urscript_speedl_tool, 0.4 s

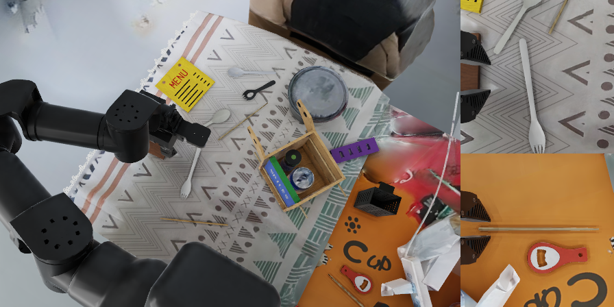R 400 996 -236, 0 100 0, 69 0 72, 20. L -156 981 243, 0 100 1, -43 1 -90, 34. Camera 1035, 0 98 21, 100 0 0

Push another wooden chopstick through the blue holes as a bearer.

speedl(in_tool([-0.001, 0.000, 0.006, 0.00, 0.00, 0.00]), a=5) # right
rq_move(207) # right
speedl(in_tool([0.000, 0.000, 0.000, 0.00, 0.00, 0.00]), a=5) # left
rq_move(171) # left
